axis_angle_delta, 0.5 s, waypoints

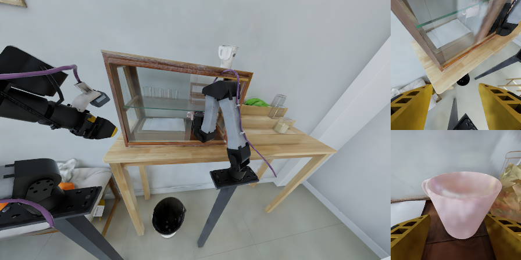R 418 -226 53, 97 -17 -15, -17 -98 -2, 86. L 134 180 188, 58 -50 -64, -64 -77 1, 75. Camera -246 -9 409, 81 -28 -52, -24 -96 13

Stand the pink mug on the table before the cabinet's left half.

right position: 0.4 -0.4 -0.1; rotation: -0.46 0.14 -0.88 1.6; gripper: 8.6
left position: 0.0 0.0 0.0; gripper: 7.5
